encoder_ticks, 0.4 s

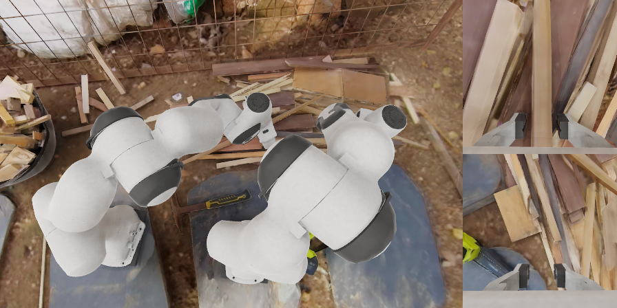R joints -11 12 -28 -140 11 150 -82, 372 -556 180, 0 -1 -100, 98 -17 0, 31. L joints -50 41 2 -108 -6 155 59, 434 -236 79, 5 -9 -99, -84 -54 0, 36. Camera 80 -170 1098, 22 3 -97, 12 -99 0
1928,2183,1726,452,2169,3759,1110,31,1476,2518,2072,824,1982,3809,2720,36

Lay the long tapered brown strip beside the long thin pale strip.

1928,2183,1726,452,2169,3759,1110,32,1477,2518,2071,823,1982,3811,2720,0
